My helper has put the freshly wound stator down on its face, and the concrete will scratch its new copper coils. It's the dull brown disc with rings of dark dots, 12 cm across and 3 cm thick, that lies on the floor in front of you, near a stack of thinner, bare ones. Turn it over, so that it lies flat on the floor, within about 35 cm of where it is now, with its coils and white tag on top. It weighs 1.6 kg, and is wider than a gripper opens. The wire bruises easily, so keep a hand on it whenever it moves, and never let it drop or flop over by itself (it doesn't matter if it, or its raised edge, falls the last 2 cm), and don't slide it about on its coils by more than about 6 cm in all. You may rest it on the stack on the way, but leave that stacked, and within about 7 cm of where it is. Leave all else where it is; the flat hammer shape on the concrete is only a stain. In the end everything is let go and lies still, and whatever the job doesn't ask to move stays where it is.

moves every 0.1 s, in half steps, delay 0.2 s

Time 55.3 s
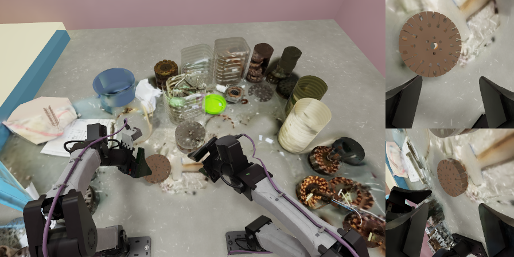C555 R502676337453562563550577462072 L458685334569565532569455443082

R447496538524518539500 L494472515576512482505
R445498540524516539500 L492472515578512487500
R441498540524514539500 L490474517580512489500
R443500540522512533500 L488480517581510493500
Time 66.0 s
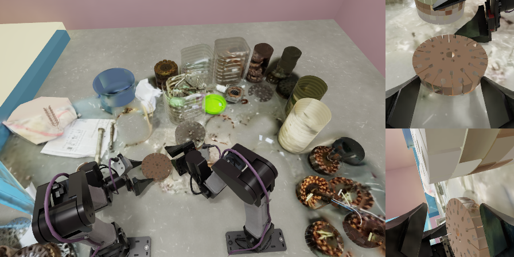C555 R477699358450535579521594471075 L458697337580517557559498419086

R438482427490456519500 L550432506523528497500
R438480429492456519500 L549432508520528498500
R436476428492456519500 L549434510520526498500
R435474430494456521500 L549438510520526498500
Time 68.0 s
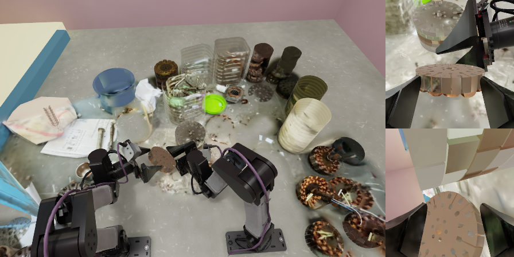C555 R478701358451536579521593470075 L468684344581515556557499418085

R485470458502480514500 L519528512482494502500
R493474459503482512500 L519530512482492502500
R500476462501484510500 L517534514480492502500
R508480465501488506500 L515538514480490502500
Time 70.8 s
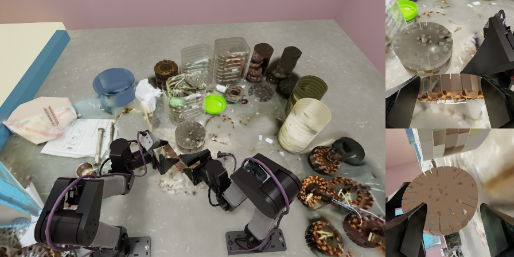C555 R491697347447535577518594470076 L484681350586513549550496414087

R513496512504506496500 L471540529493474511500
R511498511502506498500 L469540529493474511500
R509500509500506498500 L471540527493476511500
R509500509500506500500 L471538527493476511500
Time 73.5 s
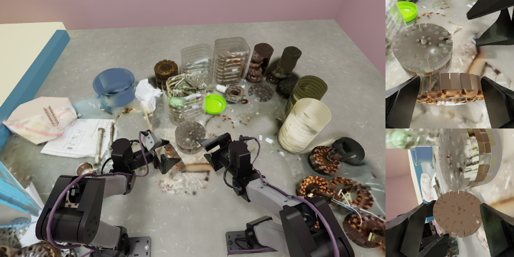C555 R512683356459541581532590471076 L485681350586513549550497413087

R543476475473474475500 L505546491477496503500
R544474469468472478500 L505546491478496502500
R546470471470472481500 L505546491478496502500
R548462469471472487500 L505546492478496502500
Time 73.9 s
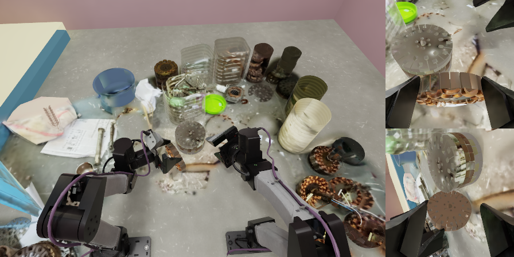C555 R522679356462555574545581462076 L486681351586513549550497413088

R546468465469468490500 L503546492477496503500
R542476465466470494500 L503544492477496503500
R542470466470470501500 L501542492478496502500
R540464464473470507500 L501538494480496502500
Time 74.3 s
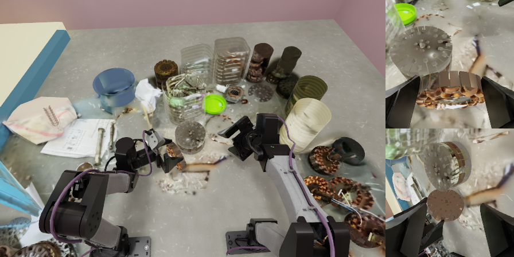C555 R533671357465565567553573457076 L488681351586513549549498413088

R538462468477472509500 L503536494480496502500
R539458472480472514500 L502532496484496502500
R535458474482472518500 L502528498486496502500
R535458476486476521500 L502524500486496500500
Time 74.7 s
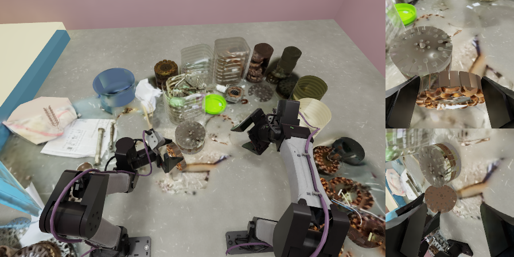C555 R544665357462571559557568454076 L488681351587513549549498413088

R513470475488478521500 L502522500488496501500
R503474476492480521500 L502524500488496501500
R500476482494482521500 L502522500488496503500
R507474491496486522500 L502524500488496503500
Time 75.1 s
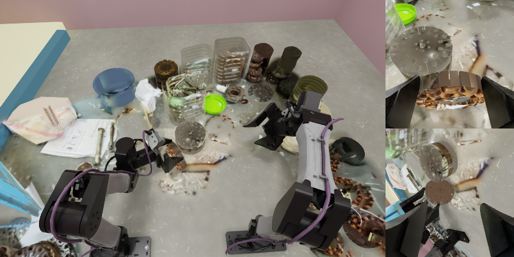C555 R553660357457573554557568453076 L488681351587513549549498413088

R509474495498488520500 L502524498488496503500
R503476494498488520500 L502524500488496503500
R499478494498488518500 L500522498488496503500
R497480494498490518500 L500524498488496503500
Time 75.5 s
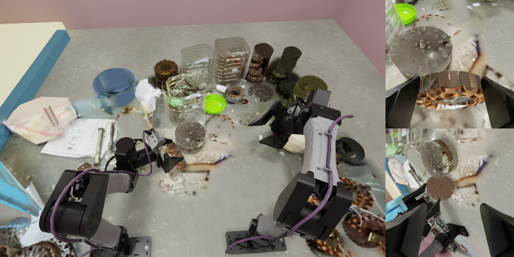C555 R557657357454572552555569454076 L488681352586513549549498413088

R497480494498490518500 L500522498488496503500
R496480496498490520500 L500522498488496503500
R496480498498492518500 L500524498488496503500
R491484495498492518500 L500524498488496503500
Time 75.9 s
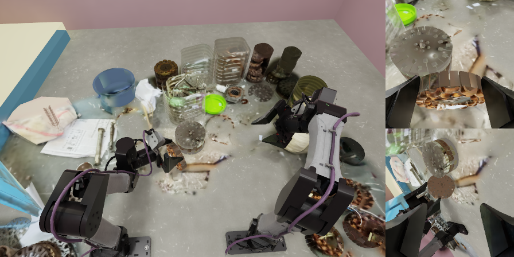C555 R559656357452571552555570455076 L488681352586513549549498413088

R485486492498492516500 L500522498488496503500
R485486492498492516500 L500524498488496503500
R485486494498492516500 L500522500488496503500
R485486494498494516500 L500524498488496503500
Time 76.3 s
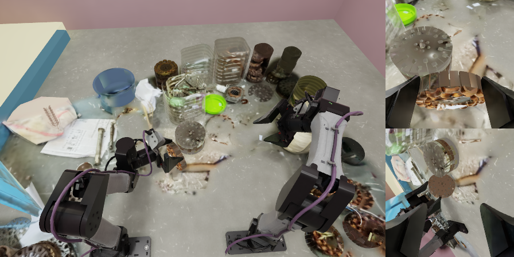C555 R560656357451570552555571455076 L488681352586513549549498413088

R486488496498494514500 L500524498488496503500
R489492495499496510500 L500522498488496503500
R494494497499498506500 L500524498488496503500
R496498498 L500524498488496503500
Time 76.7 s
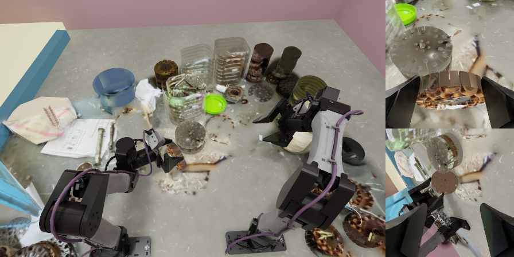C555 R559654357446568550552573456076 L488681352586513549549498413088

L500524498488496503500
L500522500488496503500
L500522498488496503500
L500522498488496503500
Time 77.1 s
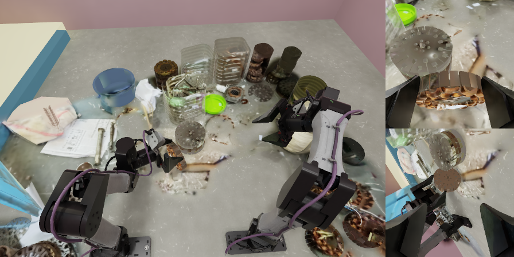C555 R558654356444567550551574457076 L488681352586513549549498413088

L500512500494496501500
L498500502498498500500
L498482502
L498464504
L498434504
L500404504
L499396506492494497495
L499400510482490496495
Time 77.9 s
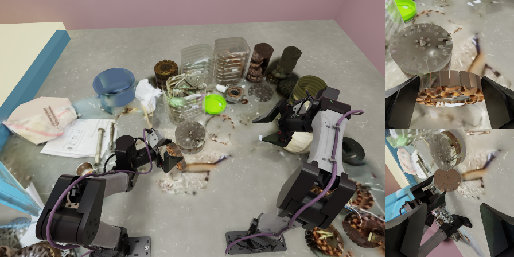C555 R558654356444567550551574457076 L487680351586517549550494414088

L499428508468486494494
L498448504457482493500
L498458502455480493500
L498456502455478493500
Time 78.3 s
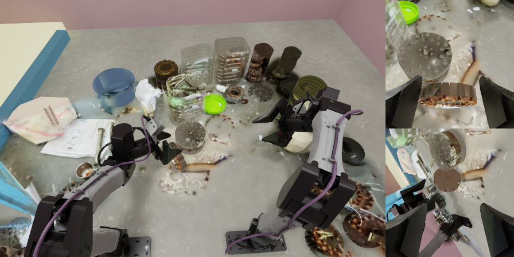C555 R558654356444567550551574457076 L487670353583522550554486417082

L498452504457476493495
L497450506458476493495
L497452506458474493495
L497458506458474495500
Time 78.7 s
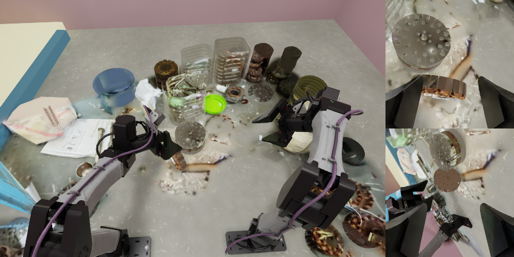C555 R558654356444567550551574457076 L486670353578537551562466430078

L497466508458474495500
L497472508456474497500
L497474508456472499500
L499470508458472499500
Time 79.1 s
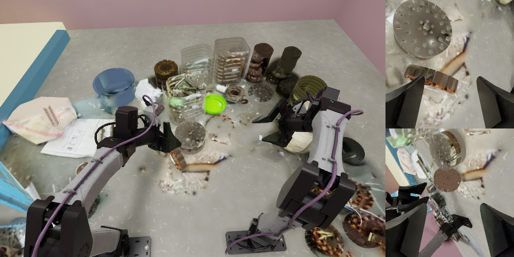C555 R558654356444567550551574457076 L485668353572550549570452447075

L499470508460470501494
L497474508460470501494
L497476508459468503494
L497478508459468505500
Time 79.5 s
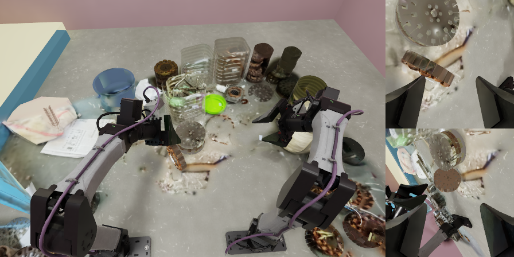C555 R558654356444567550551574457076 L485668354564564543577445468071

L497478508461468508500
L497478506461466508500
L495480506463466510500
L495482506462466512500
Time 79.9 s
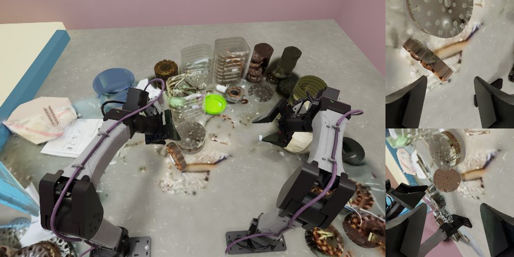C555 R558654356445567549551574456076 L484668355554577535583446491067

L497486506462466514500
L496488504462464516500
L496490500464464518500
L494490499464464520500
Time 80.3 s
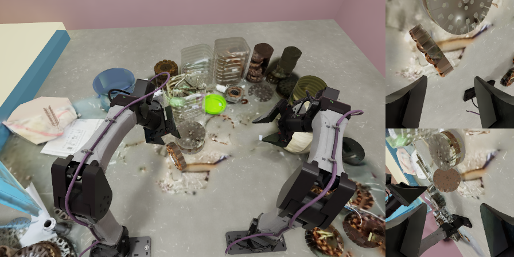C555 R558654356445567549551574456076 L483669356542587524588454513067

L494492499465464522500
L492496499465464524500
L491500495465464528500
L491500493466464530500
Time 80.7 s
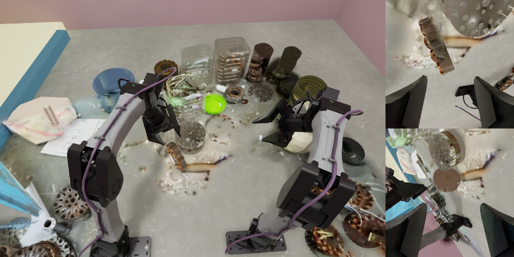C555 R558654356445567549551574456076 L483671357530595511589468532067

L491504491468466533500
L491504489470468531500
L489502489477472526500
L489500487486478519500
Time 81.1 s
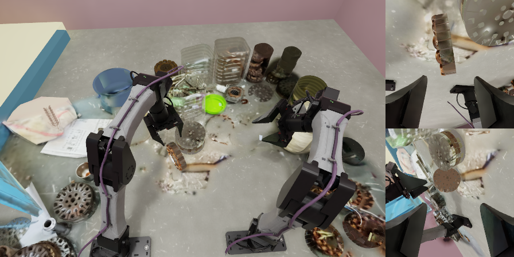C555 R558654356445567549551574456076 L482674358514599497588488546067

L488498481489484511500
L492498481491488507500
L494504483493490505500
L496504485496492504500
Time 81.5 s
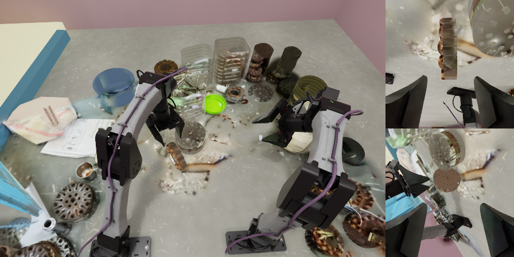C555 R558654356445567549551574456076 L482676358507599492585498552067

L497500488496492504500
L500492496502492502500
L500488498502492500500
L500488500502492500500
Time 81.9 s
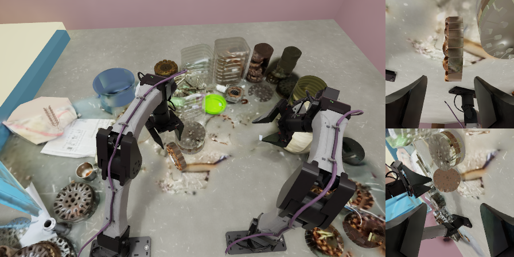C555 R558654356445567549551574456076 L481678356506599489585501553067

L502488498502492500500
L500488498502492500500
L500488498
L500488498
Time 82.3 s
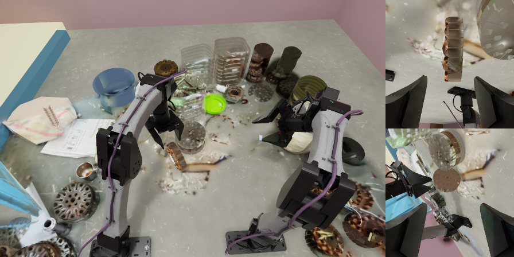C555 R558654356445567549551574456076 L481678357505599489584502554067

L500490498
L498490498
L498490498
L498490498
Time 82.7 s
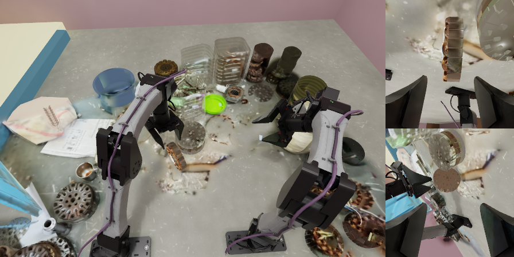C555 R558654356445567549551574456076 L481678357505599489583502556067

L498492498
L498496498
hold
hold
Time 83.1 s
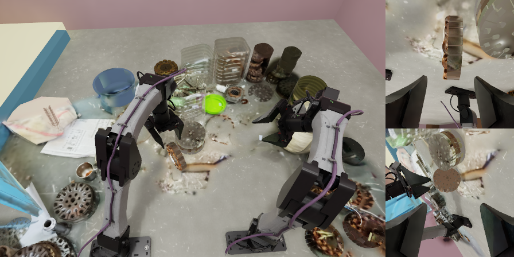C555 R558654356445567549551574456076 L481677357506599490583501556067

hold
L507524493491504495500
L512544487485506490500
L516556484479506488500
L517560488481504486489
L522558498486504482489
L522562504486502482493
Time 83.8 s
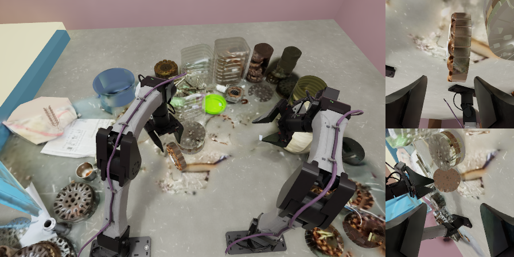C555 R558654356445567549551574456076 L481680353506599484583504555065

L523558513490502483500
L520558516492500485500
L518560516492500485489
L516560518493500487489
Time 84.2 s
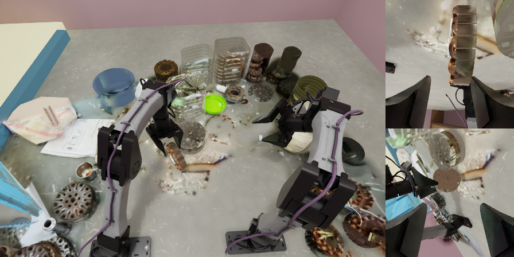C555 R558654356445567549551574456076 L482682350509597477584505554057

L514560518493498487493
L511560513491500489500
L508554515493498491490
L508550515495500491490
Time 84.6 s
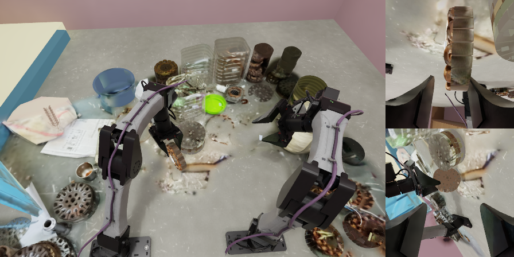C555 R558654356445567549551574456076 L483685350512596476584503553047

L506546515495500493493
L501544510494500495500
L501544510494500497500
L501544510494500497500
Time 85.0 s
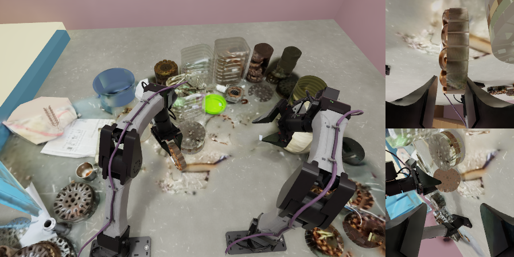C555 R558654356445567549551574456076 L484686351514596476584501554037

L501538510494500497463
L501526508498500498463
L496514504500500500473
L496514504500502502473
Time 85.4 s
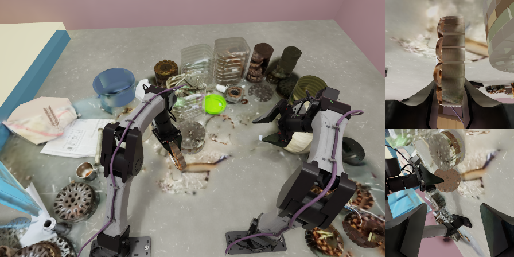C555 R558654356445567549551574456076 L485690351517595473584500554028

L496514504500502502473
L496512504
L496512504
L496512504
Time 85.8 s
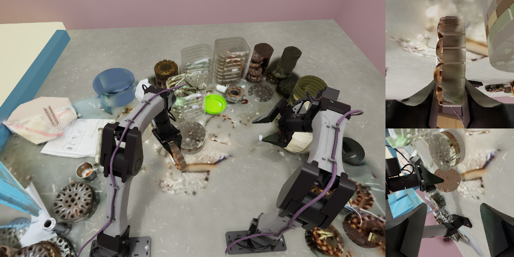C555 R558654356445567549551574456076 L485690351518595473584500555028

L496512504
L496512504
L496512504
L496512504
L496512504
L496512504
L496512504
L496512504
L496512504
L496512504
L500506496507502507490
L503500488513500510490
L506500485519500514490
L506502485524500519490
L510502479531504528490
L515502474539508533490
L513504473542514535490
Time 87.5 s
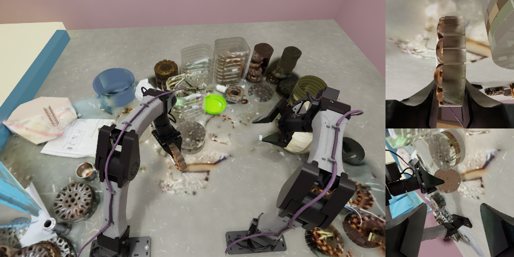C555 R558654356445567549551574456076 L486690350517597480584497555028

L509504475543520533490
L504502482541524527490
L497498492542528523490
L494498497536534516490
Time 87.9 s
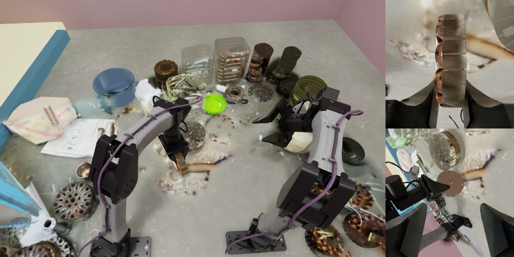C555 R558654356445567549551574456076 L490690343503600498590498544028

L492498499535540514490
L489498505529546511490
L487498509525550509490
L486498515519552508490
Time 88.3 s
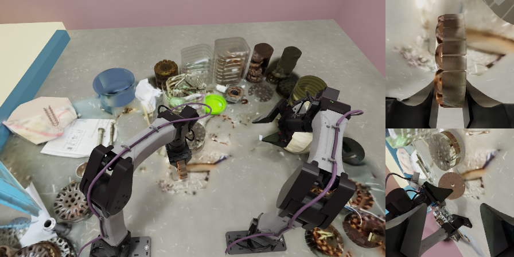C555 R558654356445567549551574456076 L491690339499599512596498527028

L484498516517554508490
L486496519515556506490
L486496521516556504490
L487496523514556504490
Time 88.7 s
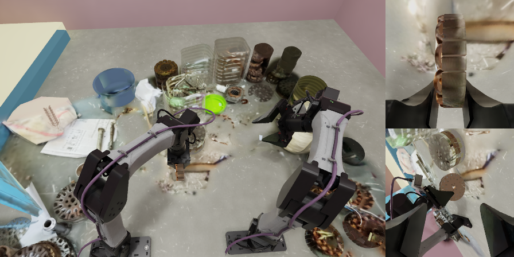C555 R558654356445567549551574456076 L490691338503599515600497501028

L487496525514556502490
L489496527514556500490
L491496529514556500490
L493496529514556498490
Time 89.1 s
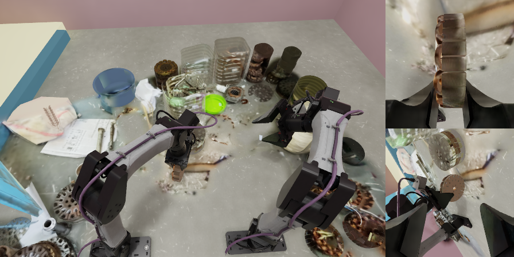C555 R558654356445567549551574456076 L489691336507599513596497473028

L494496532514556498490
L499496530518556500490
L501496528520556502490
L505494527524556505490
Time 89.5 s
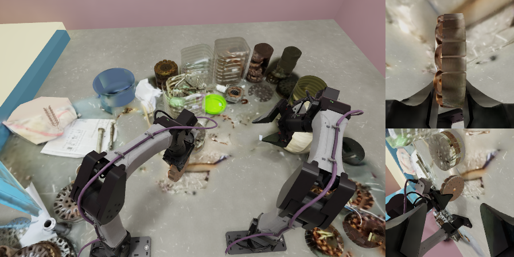C555 R558654356445567549551574456076 L488691336511599510585496448028

L509494523527556507490
L512494519533554510490
L514492518535552510490
L517492514539550512490
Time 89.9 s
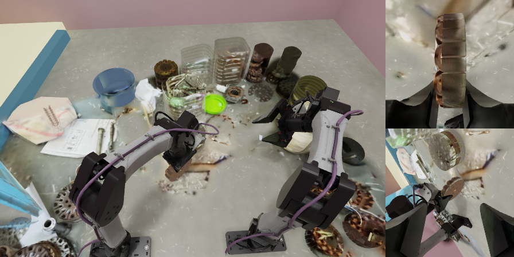C555 R558654356445567549551574456076 L487691335511599510568500427028

L519490512545548513490
L519492506549542514490
L520494502551534514490
L522496498555522514490
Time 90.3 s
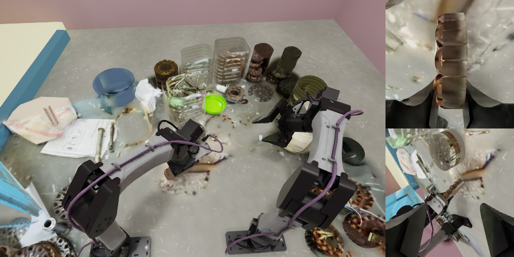C555 R558654356445567549551574456076 L487691333508598521547515413028

L527496497557512512490
L532496498561504509490
L536494498562498503490
L539496496561494499490
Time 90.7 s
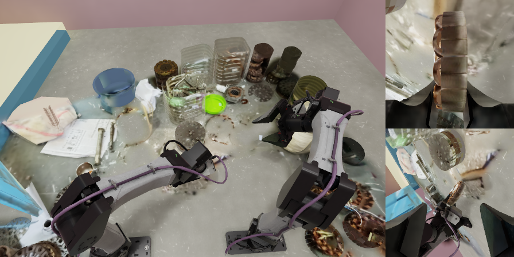C555 R558654356445567549551574456076 L486693329498591541527540413028

L543498497561494495490
L543500497559494493490
L545504497559494491490
L544504499556494486490
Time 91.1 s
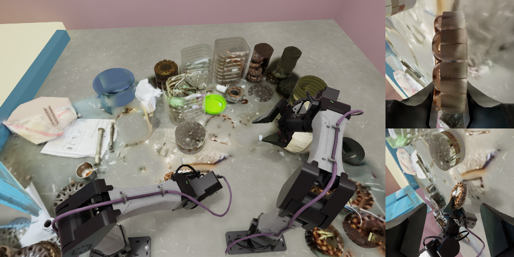C555 R558654356445567549551574456076 L487695325489575565514566426028

L542504501550494482490
L542502505543494477490
L539496508529492471490
L542496507524494468490
